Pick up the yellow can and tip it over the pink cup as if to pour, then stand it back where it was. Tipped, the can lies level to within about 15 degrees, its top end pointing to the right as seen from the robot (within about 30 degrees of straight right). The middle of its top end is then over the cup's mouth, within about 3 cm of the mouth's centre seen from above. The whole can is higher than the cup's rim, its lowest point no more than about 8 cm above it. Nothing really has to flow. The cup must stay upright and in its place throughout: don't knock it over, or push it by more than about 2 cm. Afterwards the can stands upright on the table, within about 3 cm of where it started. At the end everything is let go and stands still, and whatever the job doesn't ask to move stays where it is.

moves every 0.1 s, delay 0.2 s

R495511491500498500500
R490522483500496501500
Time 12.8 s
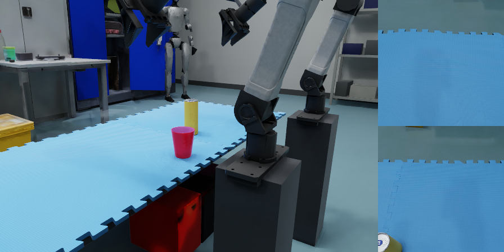C517 R536509551436563544557500582073 L464507450437563545557498582074

R491531478499495500500
R495545474497495496500
R494550474497496496500
R495545477498496496500
R496546477497496496500
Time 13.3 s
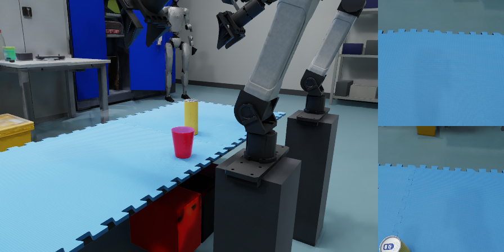C517 R530513546429558541550500586073 L464507450437563545557498582074

R495546477498496497500
R497544477498496497500
R498548476498495496500
R496549477498494496500
R498548479498495495500
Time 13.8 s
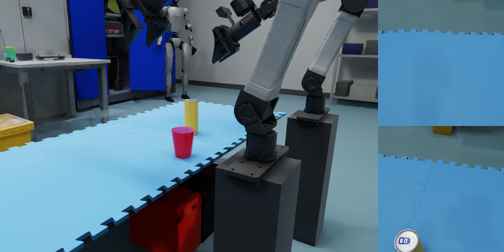C517 R524525537425556535542501591073 L464507450437563545557498582074

R499553479498493494500
R499555481498493494500
R501555481498492493500
R505549484498493492500
R506544486498492493500
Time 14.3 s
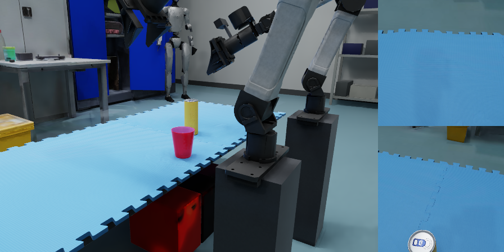C517 R519535531419551529535501594073 L464507450437563545557498582074

R505540488499492494500
R506540488499491493500
R508539488498492492500
R508537489498492493500
R508534490499493494500
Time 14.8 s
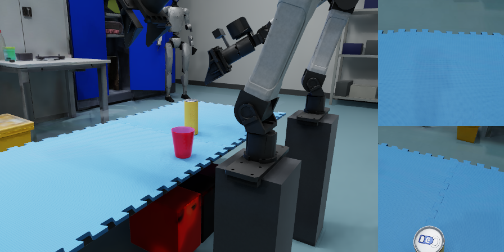C517 R516542528417550524528500596073 L464507450437563545557498582074

R509535490499493493500
R511536491498494493500
R511534492498494493500
R512531492498496493500
R512527493498497493500
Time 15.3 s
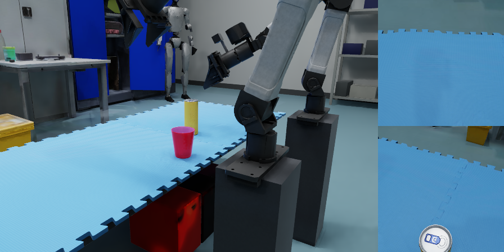C517 R514546527415549518521500598073 L464507450437563545557498582074

R512525494498498493500
R512525495498498493500
R512525495498498493500
R511521496498499494500
R507512498499500496500
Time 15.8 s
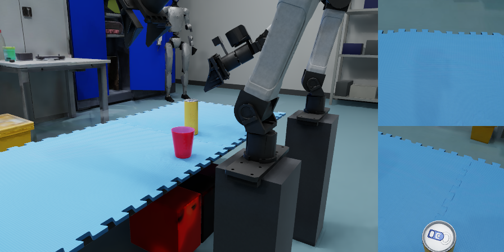C517 R515549526415550516518500598073 L464507450437563545557498582074

R503504499
R501502500
R501502500
hold
hold
hold
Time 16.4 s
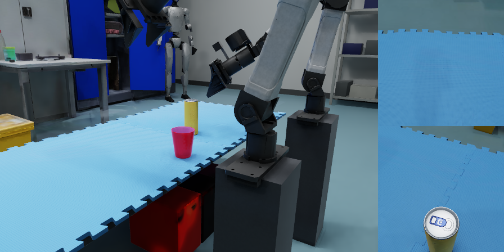C517 R517553525417554515518500598073 L464507450437563545557498582074

hold
R489506503
R478511505
R469514506
R461506508501500504500
R456499508501500506500
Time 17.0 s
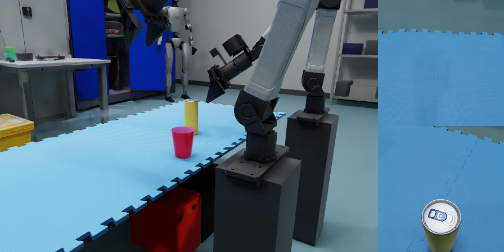C517 R516560525420558514518501598073 L464507450437563545557498582074

R456501507501500506500
R458505506501500505500
R460507506501500505500
R464505505501501505500
R467502505501501505500
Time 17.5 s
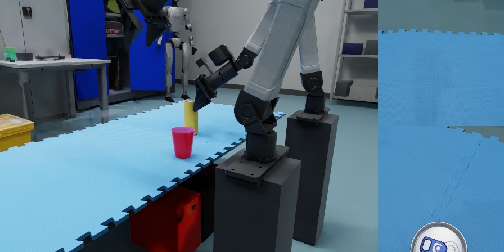C517 R504568528420558514517500599073 L464507450437563545557498582074

R472497503501501505500
R475494503501501505500
R480490502500501505464
R482488502500501505464
R484487502500501505478
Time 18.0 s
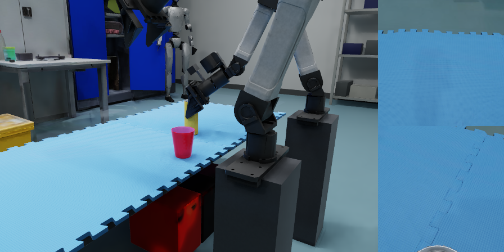C517 R498573529420558514517500599066 L464507450437563545557498582074

R485487504501501505487
R485487504501501505487
R485487504501501505487
R488476503501501505490
R492464502501500504490
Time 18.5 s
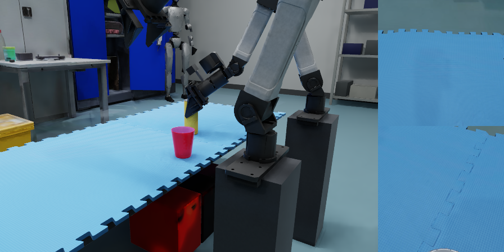C517 R497574529420558513517501599050 L464507450437563545557498582074

R494452491501501505490
R495439480502502507490
R488435476503502511490
R484436478502503513490
R486450490501503511490
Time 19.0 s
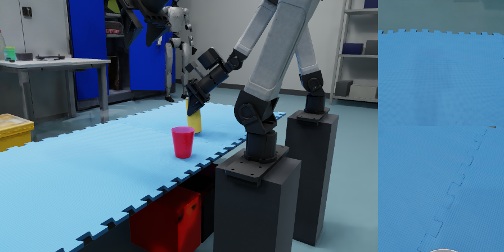C517 R499569525424563514518499598050 L464507450437563545557498582074

R488462500501504509490
R487466504501503510490
R486464504501502511490
R486464503501501511490
R486465503501501510490
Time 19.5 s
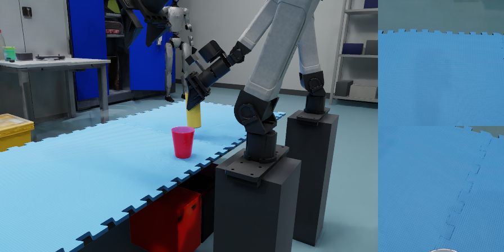C517 R499564520423562515519499598050 L464507450437563545557498582074

R486467503501501510490
R488474502501501508490
R494486501501501504490
hold
R502504499
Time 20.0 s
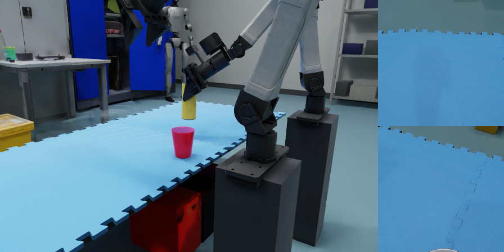C517 R495555521418555517520500598050 L464507450437563545557498582074

R502505499
R502505498
R502504498
R502504498
R502504499
R502504499
R501504500
R501504500
R501504500
R501504500
R501503500
R501503500
R501503500
R501503500
R501503500
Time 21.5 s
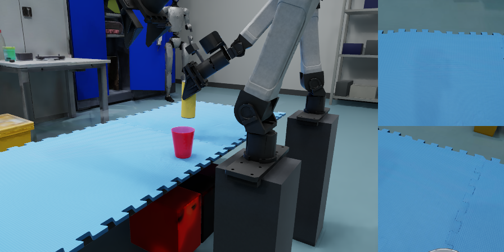C517 R495555521418554518521500598050 L464507450437563545557498582074

R499492491
R497482481500501500490
R493471473500503501490
R485455472500505506490
R481445474498508511490
R482443475497509513490
R484450473492510514490
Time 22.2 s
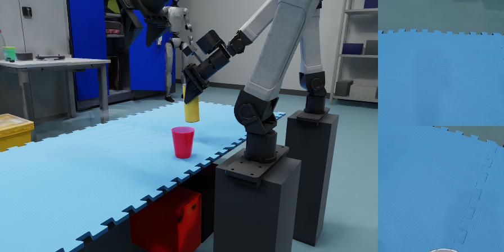C517 R496555510423562517520498598050 L464507450437563545557498582074

R486457471487511515490
R488465468482512516490
R488469466479512517490
R486471464477512518490
R489477463476513516490
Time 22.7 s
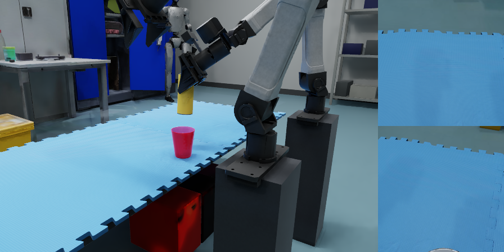C517 R491545497418554518528512595050 L464507450437563545557498582074

R492485464475513514490
R494491464475514512490
R495499466474514509490
R496507467474514506490
R494513468474514506490
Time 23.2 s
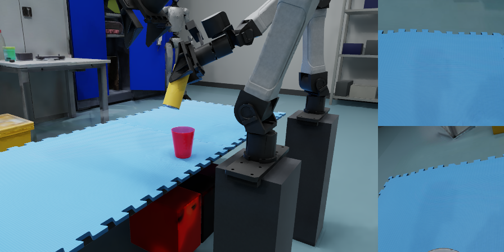C517 R486536479409540514533544584050 L464507450437563545557498582074

R493512468474513507490
R495508480480510505490
R496511486480510505490
R495513488479510506490
R497514493483509504490
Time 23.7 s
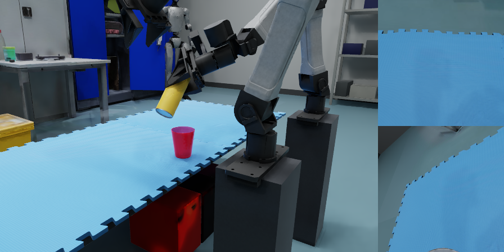C517 R483539465408537513536567565050 L464507450437563545557498582074

R503523494481507501490
R504525496479507501490
R503521499482506501490
R504520499481506500490
R503517499478506501490
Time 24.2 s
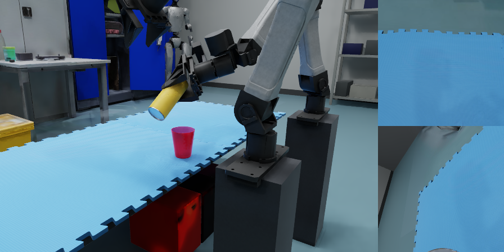C517 R481542461406533514535582544050 L464507450437563545557498582074

R503513499481505501490
R504515499479504500490
R504515500477504500490
R504516500473504500490
R504517499471503499490
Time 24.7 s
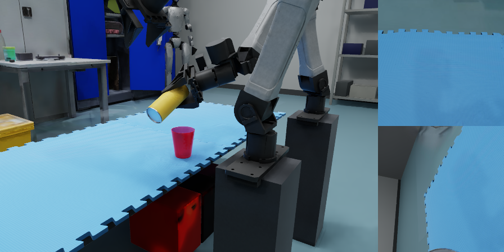C517 R481545460406532512535591524050 L464507450437563545557498582074

R504517501470503498490
R503515503469503498490
R503512504477503498490
R503509504484502498490
R503507504491501498490
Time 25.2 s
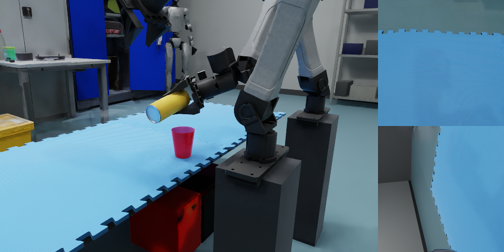C517 R481548458406534505534594493050 L464507450437563545557498582074

R503506505494501499490
R502507505495501499490
R502507506496501499490
R502508505497500498490
R502506503
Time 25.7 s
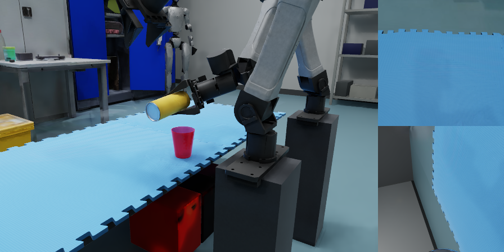C517 R482548458406535503534593485050 L464507450437563545557498582074

R501502501
hold
hold
hold
hold
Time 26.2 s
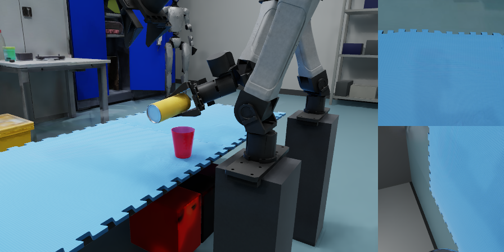C517 R482550460407536503535592482050 L464507450437563545557498582074

R500495500506500500490
R500491500510500500490
R500483500518499501490
R498470500523498503490
R495456499526497505490
R491443496526496508490
R487436495525495510490
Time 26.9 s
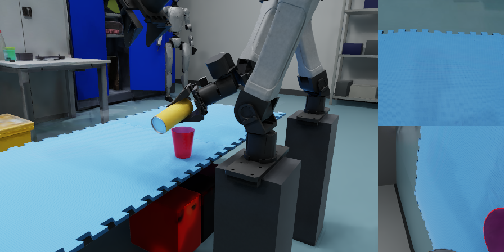C517 R485556462411544508544590499050 L464507450437563545557498582074

R487437496525494509490
R490444499526494507490
R492450501527494505490
R494455504527493504490
R495456508527492503490
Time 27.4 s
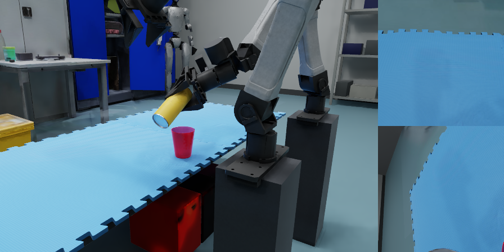C517 R484548462410542513544584531050 L464507450437563545557498582074

R497457517526492502490
R497457525525492502490
R497457533525491502490
R497459538525491502490
R500463538525489500490
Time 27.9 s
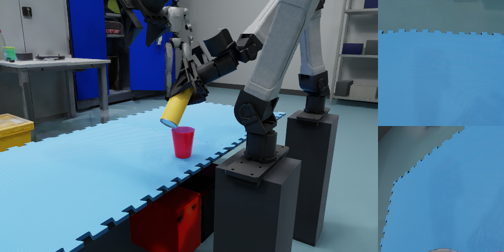C517 R487547468412545516545565561050 L464507450437563545557498582074

R503467536525487498490
R505471536525486496490
R505472537525486496490
R505474537525486495490
R504474537525486495490
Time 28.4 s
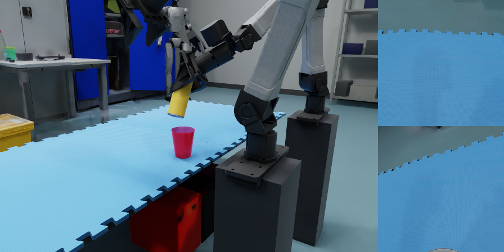C517 R489544485415549519542541581050 L464507450437563545557498582074

R503478537525486494490
R501479536524487495490
R499482535521488497490
R498486534518488499490
R499494533514489500490
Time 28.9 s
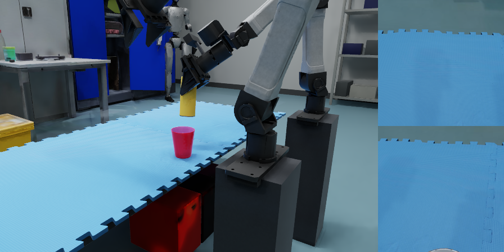C517 R494548501421557521535513593050 L464507450437563545557498582074

R502503531510490501490
R508518528507490499490
R512529526506491496490
R511533524505491496490
R510535523504491496490
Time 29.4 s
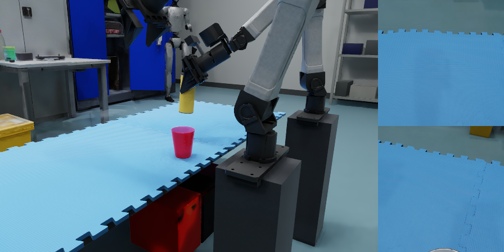C517 R494549515418553521528504596050 L464507450437563545557498582074

R510535521504491496490
R509532520504492496490
R507522512503493496490
R506519508503493497490
R503517506503493499490
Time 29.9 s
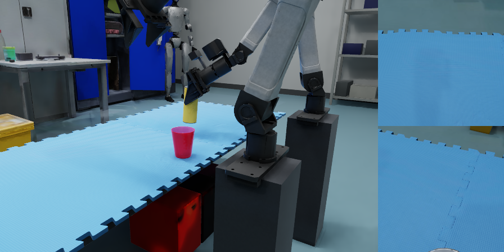C517 R497561526418554518524503597050 L464507450437563545557498582074

R503515504503494498490
R505517502503496496490
R505516500503496497490
R503512500503497498490
R504512500503497497490
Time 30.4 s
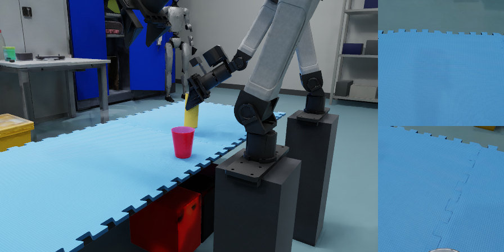C517 R497567528417554516520503598050 L464507450437563545557498582074

R503512501503497498490
R503509501503497498490
R504510501503498497490
R504510501503498497490
R503512501503498498490
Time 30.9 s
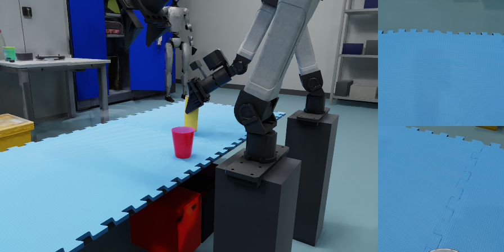C517 R497570528417553515519503598050 L464507450437563545557498582074

R504512501503498498490
R504510501503498497490
R504507501503498497490
R503504502503498498490
R503504502503498498490
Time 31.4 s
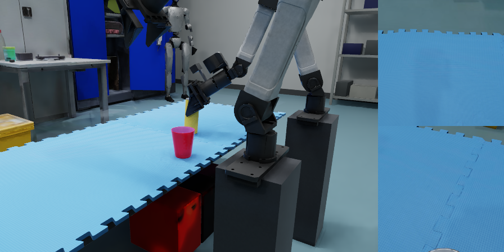C517 R498572528417554515519503598050 L464507450437563545557498582074

R503504501503498498490
R503504501503498498490
R503503501502499498490
R502502501
hold
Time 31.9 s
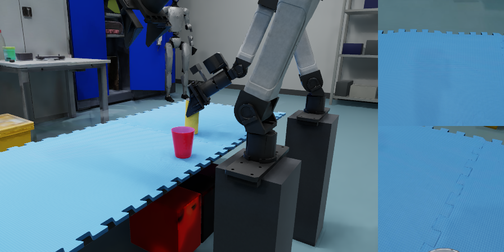C517 R498573528417554515518501598050 L464507450437563545557498582074

hold
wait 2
R500501500
R500503500
R500503500500500500525
R500504500500500500525
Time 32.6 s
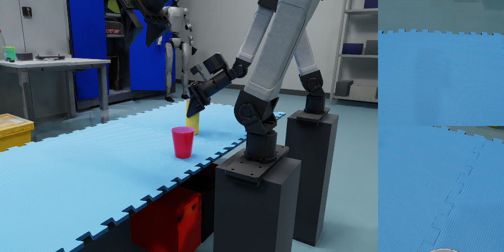C517 R498573528417555515517500598050 L464507450437563545557498582074

R500504500500500500520
R502506499
R503507499
R503507499
R511497497
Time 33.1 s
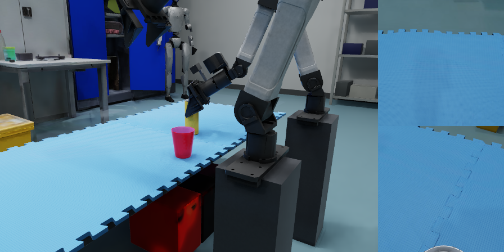C517 R497572528416553515517500598075 L464507450437563545557498582074

R519486496
R533467494
R537445494
R531438495501500505500
R525445495501499506500
R517469495501499503500
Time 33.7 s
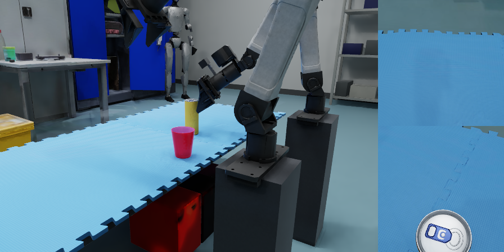C517 R509564526420558515518500598075 L464507450437563545557498582074

R511489496
R507500496
R507502496
R506501497
R506501497
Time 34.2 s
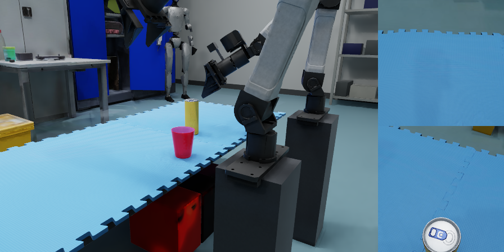C517 R513553526417554516518499598075 L464507450437563545557498582074

R504499497
R502497498
R500497499
hold
hold
